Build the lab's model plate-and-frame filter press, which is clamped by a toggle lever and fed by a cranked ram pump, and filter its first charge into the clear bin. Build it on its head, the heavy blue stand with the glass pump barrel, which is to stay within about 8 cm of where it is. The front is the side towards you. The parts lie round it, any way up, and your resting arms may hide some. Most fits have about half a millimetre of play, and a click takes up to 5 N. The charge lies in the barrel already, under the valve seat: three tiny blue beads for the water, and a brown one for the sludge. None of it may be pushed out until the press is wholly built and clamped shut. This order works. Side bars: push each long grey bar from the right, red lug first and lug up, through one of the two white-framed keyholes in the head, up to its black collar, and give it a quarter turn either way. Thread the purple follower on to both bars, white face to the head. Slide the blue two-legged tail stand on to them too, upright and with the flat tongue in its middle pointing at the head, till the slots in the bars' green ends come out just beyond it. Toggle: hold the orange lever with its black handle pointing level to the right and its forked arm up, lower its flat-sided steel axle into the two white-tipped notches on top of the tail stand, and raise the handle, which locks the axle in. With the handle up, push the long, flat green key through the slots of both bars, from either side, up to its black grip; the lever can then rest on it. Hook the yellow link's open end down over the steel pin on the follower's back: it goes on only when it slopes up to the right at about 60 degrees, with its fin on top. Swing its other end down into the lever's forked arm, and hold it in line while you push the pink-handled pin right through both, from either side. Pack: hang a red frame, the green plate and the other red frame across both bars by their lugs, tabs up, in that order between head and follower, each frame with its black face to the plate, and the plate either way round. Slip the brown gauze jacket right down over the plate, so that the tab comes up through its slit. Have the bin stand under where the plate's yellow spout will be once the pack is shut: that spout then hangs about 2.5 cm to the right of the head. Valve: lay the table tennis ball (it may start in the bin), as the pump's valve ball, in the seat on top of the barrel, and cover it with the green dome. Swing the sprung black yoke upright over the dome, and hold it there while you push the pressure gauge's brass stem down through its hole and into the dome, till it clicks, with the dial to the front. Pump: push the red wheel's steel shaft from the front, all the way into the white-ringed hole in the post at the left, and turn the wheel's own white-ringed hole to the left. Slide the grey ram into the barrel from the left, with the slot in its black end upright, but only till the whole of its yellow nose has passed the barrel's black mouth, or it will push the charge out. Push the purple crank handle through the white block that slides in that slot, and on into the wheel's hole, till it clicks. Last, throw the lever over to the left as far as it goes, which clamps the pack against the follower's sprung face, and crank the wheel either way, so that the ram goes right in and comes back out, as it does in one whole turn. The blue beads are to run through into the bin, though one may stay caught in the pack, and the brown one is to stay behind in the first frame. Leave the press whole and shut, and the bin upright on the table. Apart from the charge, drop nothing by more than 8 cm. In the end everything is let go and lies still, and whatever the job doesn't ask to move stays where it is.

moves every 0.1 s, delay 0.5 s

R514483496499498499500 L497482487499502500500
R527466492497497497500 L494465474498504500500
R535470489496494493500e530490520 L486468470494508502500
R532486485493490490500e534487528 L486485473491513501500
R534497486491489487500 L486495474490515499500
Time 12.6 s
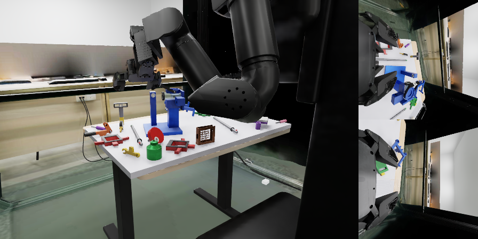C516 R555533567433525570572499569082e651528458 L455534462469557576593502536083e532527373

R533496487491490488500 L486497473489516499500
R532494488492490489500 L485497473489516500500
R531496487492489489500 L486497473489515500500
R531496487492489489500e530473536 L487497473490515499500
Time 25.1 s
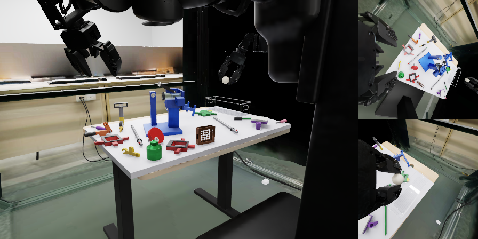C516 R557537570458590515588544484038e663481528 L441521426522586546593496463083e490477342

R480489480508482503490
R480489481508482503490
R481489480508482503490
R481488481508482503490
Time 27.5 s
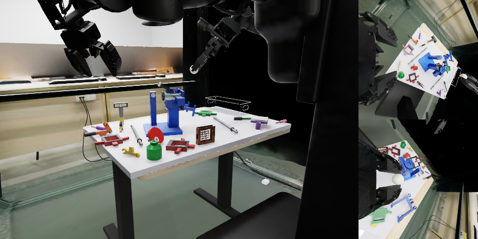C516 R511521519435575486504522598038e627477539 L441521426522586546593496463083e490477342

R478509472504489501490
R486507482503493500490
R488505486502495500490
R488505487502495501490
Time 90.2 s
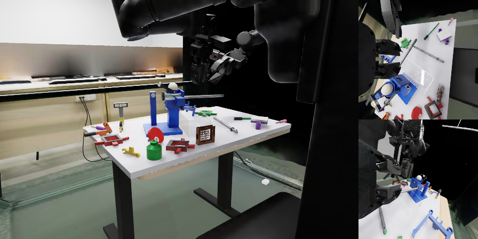C516 R533525524438532429492588546035e633459541 L521533507500595531427521435023e465478421

L516519497498508503500
L516519498498508503500
L519524500498509504500
L524528498498511504500
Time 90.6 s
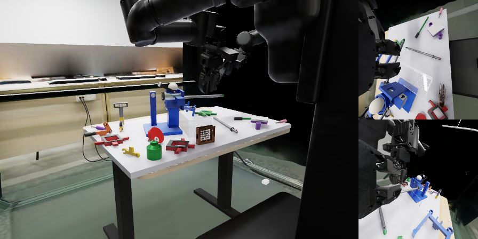C516 R533525524438532429492588546035e633459541 L530543507498596529416514448023e469481429

L516520497498508503500
L513517498498506502500
L512515500499506502500
L512515498499506502500
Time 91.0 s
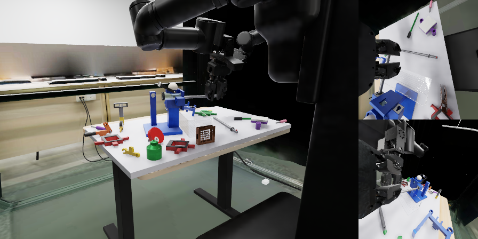C516 R533525524438532429492588546035e633459541 L538552506496596526409508459023e474484435

L510513498499504502500
L508511499499503502500
L507508499499503501500
L505506499499503501500
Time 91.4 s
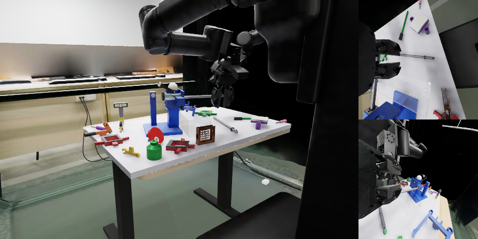C516 R533525524438532429492588546035e633459541 L544560506495597525405503468023e478487441

L504506499
L504506499500502501500
L504506498500502501500
L505506498499503501500
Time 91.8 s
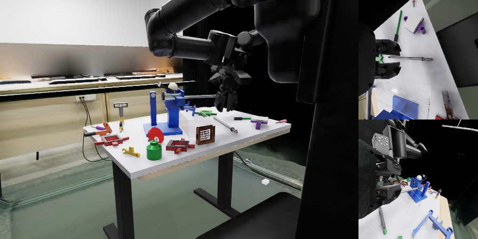C516 R533525524438532429492588546035e633459541 L548564506494597524403500474023e482488444

L503504499
L502502500
hold
hold
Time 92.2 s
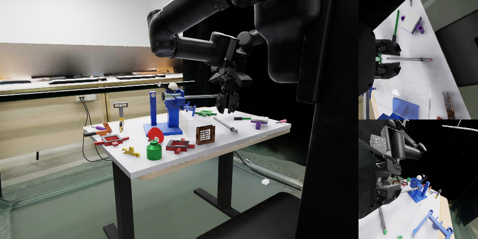C516 R533525524438532429492588546035e633459541 L549566506493597524403499476023e483489446

hold
hold
hold
hold
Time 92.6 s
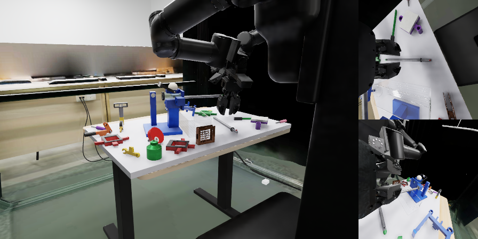C516 R533525524438532429492588546035e633459541 L550567506493597523402498478023e484489446

hold
L497511502500499500500
L496519504
L495522502500499500500
L498516501
L498513501
L499511502
L500510501
L500509500e503508497
L500507500e503508496
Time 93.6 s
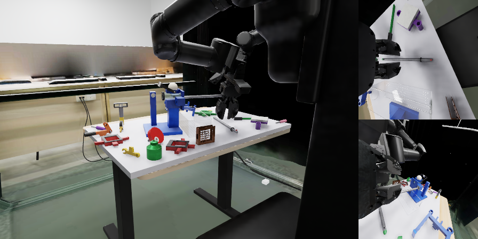C516 R533525524438532429492588546035e633459541 L549573507493597524403498477023e485491446

L500506501
L499505502
L500504502
L501505501
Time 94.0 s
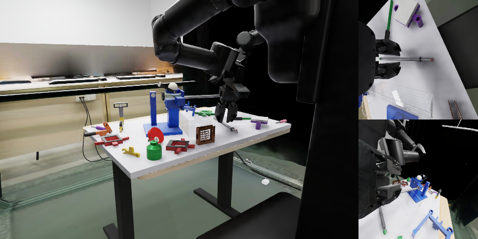C516 R533525524438532429492588546035e633459541 L549577508493597524403498477023e486492446

L501503500500499499476
L501502499500499500476
L500502498499500500483
L499502498499500500489
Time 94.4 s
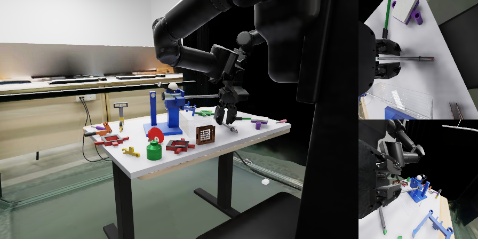C516 R533525524438532429492588546035e633459541 L548580509493597524403498477023e487494446

L498502498499500500489
L499502498500500500489
L499502498
L499502498
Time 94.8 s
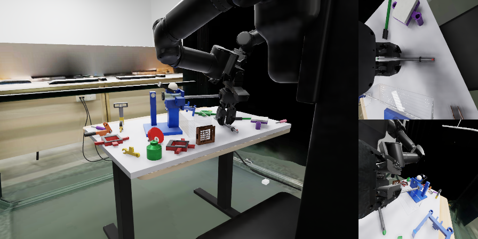C516 R533525524438532429492588546035e633459541 L549580509493597524403499477012e487494446

L499502498
L499502498
L499502498
L499502498
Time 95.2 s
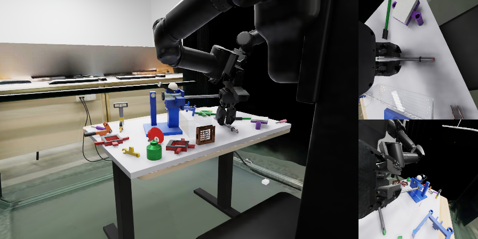C516 R533525524438532429492588546035e633459541 L549580509494597524403499477012e487494446

L499502499
L499502499
L499501499
L499501499
L499502499
L499502499
L499501499
L499486498499502500490
L498470497499504500490
L497459499501511500490
L495457501502517499490
L494465499502519499490
L493470499502519500490
L494476497502519500490
L494478498502519499490e491482498
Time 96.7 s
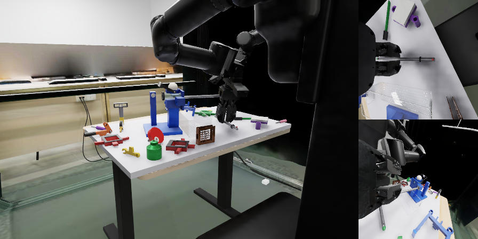C516 R533525524438532429492588546035e633459541 L548575506495597522402499482012e485491445

L493481498501519499490
L494483498501519500490
L493485499502519500490
L494487499502519500490
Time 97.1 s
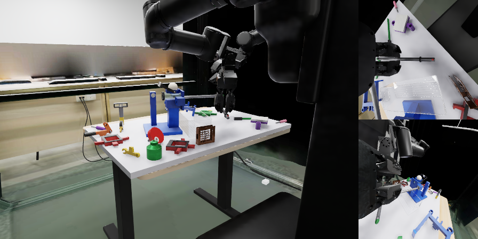C516 R533525524438532429492588546035e633459541 L547563504502597523400500509012e479481445

L493488498502518500490
L495488497502519499490
L495489497501519499490
L495489498501519500490
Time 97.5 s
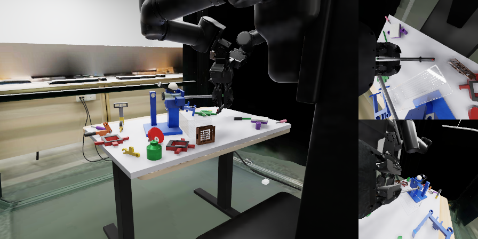C516 R533525524438532429492588546035e633459541 L545558500510597521407501536012e476475445

L495490498502519500490
L495490498502519499490
L495491497502519499490e492481494
L495492496502519500490e491472494
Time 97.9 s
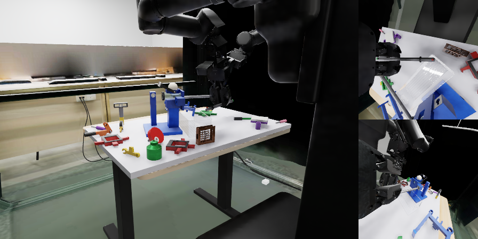C516 R533525524438532429492588546035e633459541 L542555497516597518420502560012e475471444

L494494499502511501490
L495495499501510501490
L498495497501512500490
L496495498502512500490
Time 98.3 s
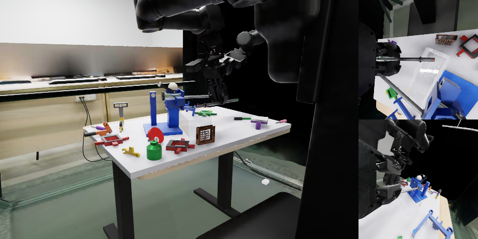C516 R533525524438532429492588546035e633459541 L540552495522597513440503580012e473469442

L496496497501512500490
L495496497501512500490
L496496497501512500490
L496497499501508500490
